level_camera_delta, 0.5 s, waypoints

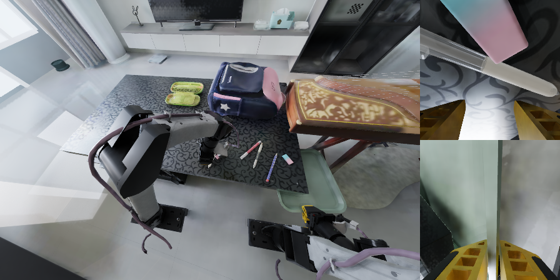R 368 608 -10, -1 77 63, -1 63 -77, 9. L -63 535 221, -28 96 -2, 2 -2 -100, 50. Camera 551, -6 87 50, 100 7 0

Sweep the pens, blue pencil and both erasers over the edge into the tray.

R500500500500500500491 L568498506502489499499
